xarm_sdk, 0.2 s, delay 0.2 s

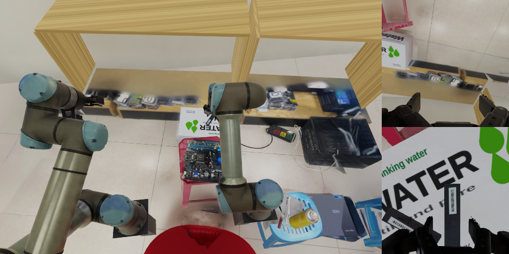R 666 -200 260, 0 1 -100, 62 78 0, 58. L 369 376 885, 49 2 -87, -2 100 1, 88. Camera -181 10 1551, 52 -3 -86, -10 -99 -2
right.set_servo_cartesian([666.2, -200.0, 260.4, 179.9, -0.4, 141.5])
right.set_gripper_position(563)
left.set_servo_cartesian([368.7, 376.4, 884.5, 179.4, 29.1, -179.2])
left.set_gripper_position(850)

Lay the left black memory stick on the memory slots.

right.set_servo_cartesian([666.9, -198.6, 256.1, 179.9, -0.4, 142.0])
right.set_gripper_position(558)
